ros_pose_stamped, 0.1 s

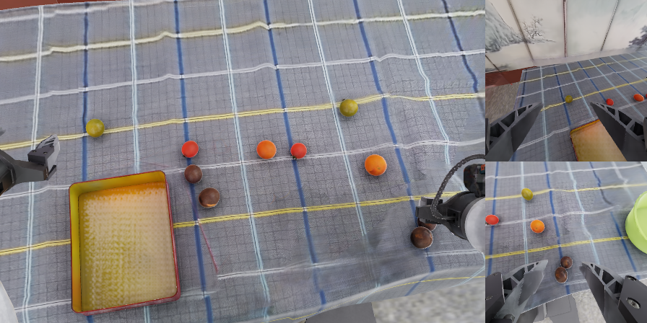R 297 -359 115, 44 -11 -89, -21 -98 1, 57. L 460 301 239, 78 -21 -59, -27 -96 -1, 79. Camera 89 15 901, 40 -5 -92, -13 -99 0
right_pose: {position: {x: 0.2974, y: -0.3589, z: 0.1151}, orientation: {x: 0.968, y: -0.099, z: 0.230, w: 0.031}}
right_gripper: {position: 0.0574}
left_pose: {position: {x: 0.4601, y: 0.3014, z: 0.2388}, orientation: {x: 0.883, y: -0.125, z: 0.450, w: 0.056}}
left_gripper: {position: 0.0788}

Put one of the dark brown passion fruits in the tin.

right_pose: {position: {x: 0.2875, y: -0.3605, z: 0.0763}, orientation: {x: 0.967, y: -0.126, z: 0.218, w: 0.030}}
right_gripper: {position: 0.0562}
